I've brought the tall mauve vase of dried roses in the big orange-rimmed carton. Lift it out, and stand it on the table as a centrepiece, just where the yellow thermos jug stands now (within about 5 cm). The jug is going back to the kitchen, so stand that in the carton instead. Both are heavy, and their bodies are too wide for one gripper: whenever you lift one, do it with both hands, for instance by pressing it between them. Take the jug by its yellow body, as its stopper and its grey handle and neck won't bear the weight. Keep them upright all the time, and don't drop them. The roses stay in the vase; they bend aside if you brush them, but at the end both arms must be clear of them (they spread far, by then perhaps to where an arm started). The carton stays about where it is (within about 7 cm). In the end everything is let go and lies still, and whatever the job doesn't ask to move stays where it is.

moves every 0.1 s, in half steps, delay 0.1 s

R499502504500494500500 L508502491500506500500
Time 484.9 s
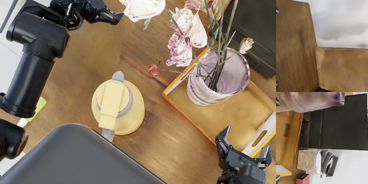C579 R578693257546526585588499453107e509648143 L484694357565557550561499421107e420660252

R499506507499488501500 L517506483501512499500
R500508511496480501500e573496476 L529512470501522499500e456490516
R500510514496474501500e592494475 L536516460501528499500e445486525
R496514518494466497500 L538520456503532500500
R496516521494466500500 L546522450501536499500
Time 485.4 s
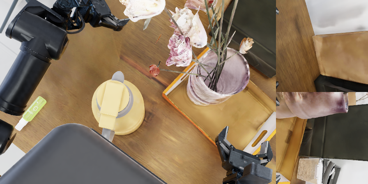C579 R577695260531529591595500468107e521648140 L491695351574555540548500412107e414658255

R499514521494466500500 L546522450500536497500
R502512521496466499500 L546518453500536497500e478488537
R500514520496466499500 L549518453500536497500e482488541
R502512521494466500500 L547518454501536499500
R500512523493466499500 L549516453500536497500
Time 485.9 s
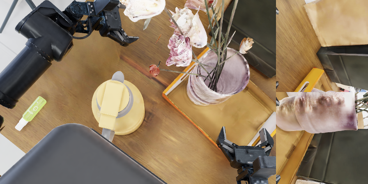C579 R574700264501534594600500499107e536648142 L503700339584552514517499401107e409656262

R503512523494468497500 L549516453501536496500
R500512523494466497500 L549516455501536496500
R500512523497466497500 L547518454500536497500
R503510523497466497500 L547514457500534497500
R503514523494468497500 L549514455500534497500
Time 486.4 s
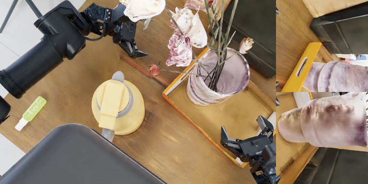C579 R573704268473538588596500529107e550649150 L515704327586549487485500401107e414655270

R505510524496468496500 L547514457500534497500
R503508523497472494500 L543512461500530497500
R504506518499480496500 L534508474500522497500
R503504514499484499500 L527506478500518497500
R502504513499486499500 L524506481500516497500
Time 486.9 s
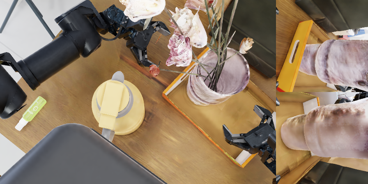C579 R572707272453542578586500551107e558649161 L524707317581547465461500408107e423655277

R500502511500486497500 L521506481500514500500
R499502510499488499500 L518504484500512500500
R500504508499492499500 L514502488500508500500
R500502508499494499500 L511502491500508500500
R500502506499494499500 L513502490499508499500
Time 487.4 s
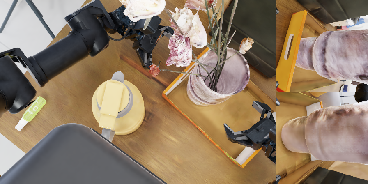C579 R572708274447544572580500560107e561649167 L528708313578546457451500413107e428654280

R500502506500492500500 L513502490500508497500
R499502507500492500500 L513502490500508500500e509492517
R500500506 L508502494e503492517
R499498504
hold
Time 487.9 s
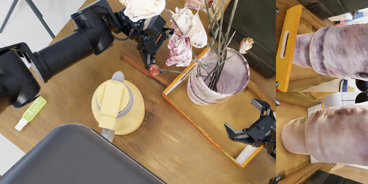C579 R572709275443545569577500563107e562649170 L531708311575546453447500415107e431653283

hold
hold
R490500510 L515500487
R480500517 L529500473
R469498526 L546498456
R464498532 L553500448
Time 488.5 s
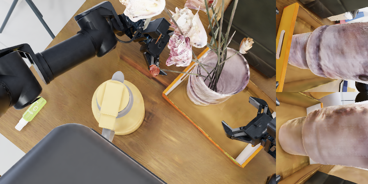C579 R570709277443545569577500563107e562649171 L534709309575546453447500415107e432653282

R462498536 L552498450
R465496536 L547498457
R471496533 L541500467e516498504
R474496530 L536498471e514494508
R483498520501500499469 L520500483501502499469
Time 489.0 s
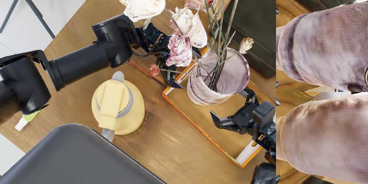C579 R562709284443545569577500563107e559651174 L546709299576545453447500415107e437654279

R492498511501500499469 L510500490501502499469
R499498504500500500476 L504500496500500500475
R499498504500500500494 L504498499500500500493
R499496504 L503498494e495494514
R499494504 L503496494e495492517
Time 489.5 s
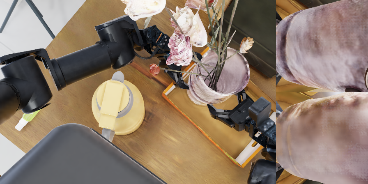C579 R560709286443545569577500564081e558652175 L547709298576546453447500415080e438654280

R499484504 L503486494
R499476504501500501506 L504476493500502500507
R499452504 L504454493
R499432507 L508432494
R502412510506500500500 L511412494501502493500
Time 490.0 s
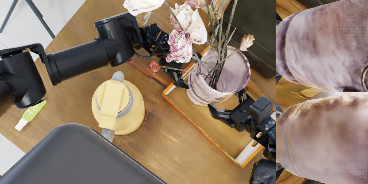C579 R560705285443546568577501564079e559651173 L547705298575548453448499415078e435653283

R499406507 L510406493500502494500
R499406507506498500500 L508406491498504493500
R497412506507498498500 L508412491498504493500
R497428506506498500500 L508428491500502494500
R497440506506500500500 L508438491503502494500
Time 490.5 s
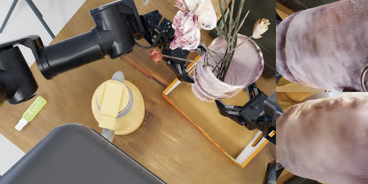C579 R560687286444547568577501564078e563648168 L547688298575547453448498415078e430652285

R497462506 L508460491501504493500e497494511
R497476506 L508474491500504494500
R497486506 L507484490
R497486506 L508484491
R497486506 L508482491
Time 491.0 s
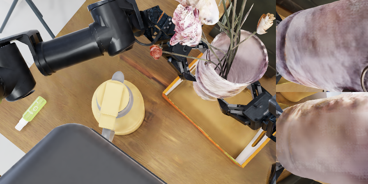C579 R560683286444547568577500563078e564647167 L547683298575547454448499415078e429651287

R497486506 L508482491
R497486506 L508484491
R497486506 L508484491
R496486507 L508482491
R497486506 L508484491
R497488506 L507484490
R497488506 L507484490
R497488506 L507484490
R497488506 L507484490
R497488506 L507484490
R496490504 L507486490
R496492504 L507486490
R496492504 L507486490
R496492504 L507488490
R497492503 L507488490
R497492503 L507488490
R496492504 L507488490
R496492504 L507488490
R496492504 L507488490
R496492504 L507488490
R487492507 L498488493
R480492512 L490486499
R465492519 L475488506
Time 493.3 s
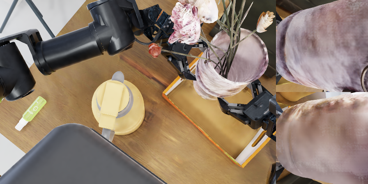C579 R560682286444546569578500563078e564647168 L546683299575547454448500415078e428650287

R454494525 L465488510
R441492532 L452486520
R433490538 L444486526499504496500
R452492529 L463486515499504496500
R451492528501500501500 L462488513
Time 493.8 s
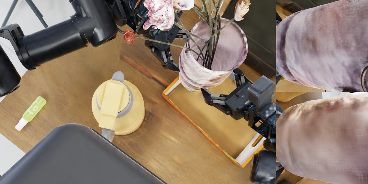C579 R547681293444545569578500563078e560650172 L534682306575547453447499415078e419648289

R441494532 L452486518
R441492532 L452488518500504497500
R441492532 L452490518
R434494533503500500500 L444492521500506497500
R440494531 L451494516
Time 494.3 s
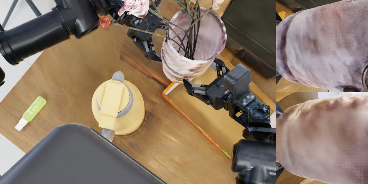C579 R536681299445546570578500562078e556653177 L523681312575547453447500415078e412646289

R441504526 L451504513
R434512528503500500500 L445512513
R441514523 L452516509
R454532516 L465532502e496508485
R459550510500500500500 L469550498
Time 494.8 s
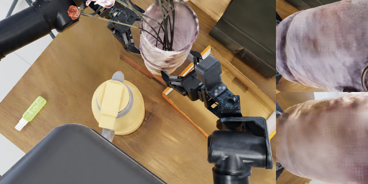C579 R523684305445545571579499562078e550656181 L510684318574547452446501416078e405643289

R463550506 L476548493497504497500
R475554503 L486552489
R485558504 L496556490
R489552500e503498506 L498550487
R490540502e509498506 L503538489
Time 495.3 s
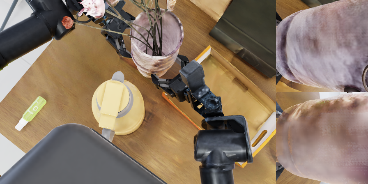C579 R517698306445545570579500562078e546657183 L504698319574546452445500416078e407646286

R497532503 L507530490
R497530503 L507528490
R496516504 L506514491
R496512507 L506508491
R497510506 L507508493
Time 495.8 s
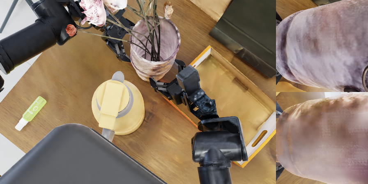C579 R516706305445546570579500562078e546657184 L504706318574546451445500416078e412648286

R497512506e510496507 L508512491
R497510506e513496507 L508510491
R499508504 L507508490
R499508504 L507508490
R497512503 L507512490
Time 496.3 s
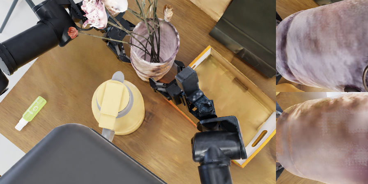C579 R516709306445545570579500562079e548656185 L504709319575546452445501416078e414649286

R496512501 L506510489
R496510499 L503510486
R494510497e507498501 L503508486
R496510496e507498501 L503508486
R496510496 L501508484
